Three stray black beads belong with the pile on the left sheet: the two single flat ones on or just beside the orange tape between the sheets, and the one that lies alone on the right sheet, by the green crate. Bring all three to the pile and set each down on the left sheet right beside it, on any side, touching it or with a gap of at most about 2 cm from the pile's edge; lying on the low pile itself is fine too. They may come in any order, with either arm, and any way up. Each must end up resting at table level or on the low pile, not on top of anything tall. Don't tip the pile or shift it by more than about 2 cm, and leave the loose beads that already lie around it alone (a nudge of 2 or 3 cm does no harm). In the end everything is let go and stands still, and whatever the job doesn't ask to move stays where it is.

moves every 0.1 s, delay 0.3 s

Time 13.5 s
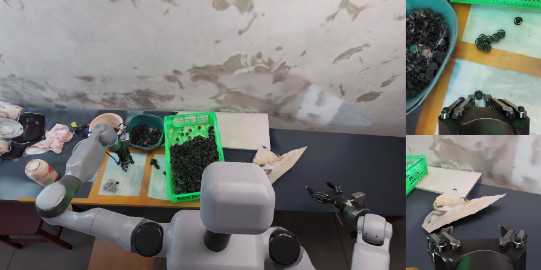C556 R619760360473557577595502532088e605732218 L395798406518598504522500403014e369704315

L501500502501500499511
L501500502501500499508
hold
hold
hold
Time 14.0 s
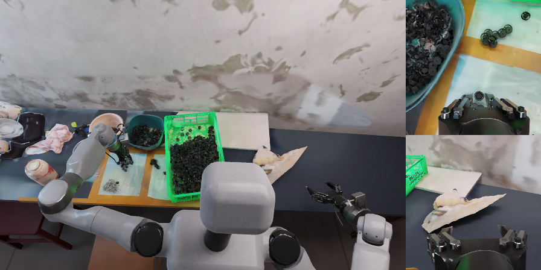C556 R619760360473557577595502532088e605732218 L395801407518598504523500403024e369704316

L500495500
L500490500
L511483496500501501509
L523479494500502501509
L540480490501504500506
L549483487501504500500
L556489483501505501500
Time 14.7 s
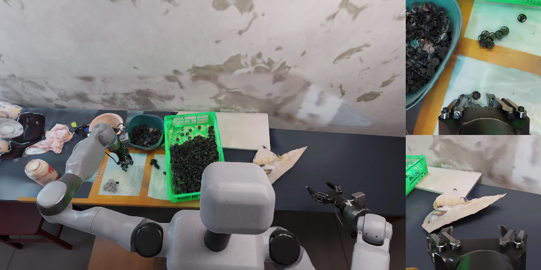C556 R619760360473557577595502532088e605732218 L398797404517598503522499403031e369703315

L559492482501505501500
L558495482501505500500
L553496484501505500500e506489514
L543499486501504500500e507488514
L533501488500503501500
